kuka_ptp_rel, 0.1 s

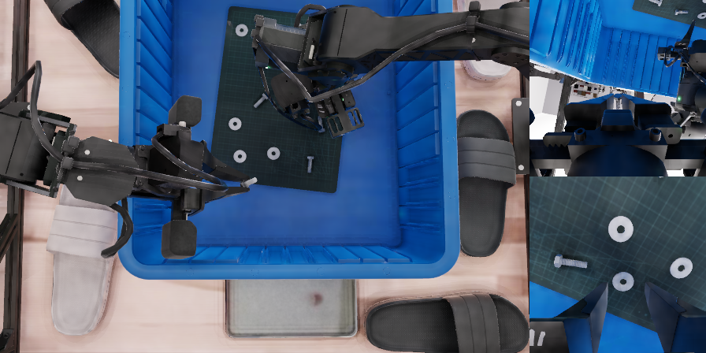R joints -12 117 82 -53 0 -32, 78 -86 33, 0 2 -100, 94 35 0, 33. L joints -15 79 53 0 -9 -16, -87 37 234, -8 -90 -43, 98 -1 -18, 10. Camera -118 -7 861, 6 2 -100, 0 -100 -2

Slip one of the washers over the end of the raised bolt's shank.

R: PTP_REL {A1 0.00, A2 -0.02, A3 -0.26, A4 0.26, A5 0.00, A6 0.00}
R: GRIP(32.2)
L: GRIP(0.0)
